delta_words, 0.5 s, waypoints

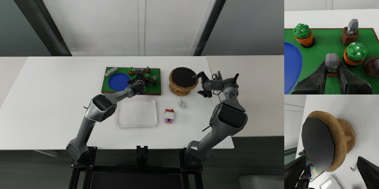R 343 753 529, -38 74 55, 43 67 -60, 99. L -9 835 630, 3 64 77, 100 0 -3, 19. Camera 907, 0 86 52, 100 0 0

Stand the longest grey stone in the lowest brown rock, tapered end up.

R right 0 tipaway 0 open 1 L down 6 near 1 tipaway 0 close 12
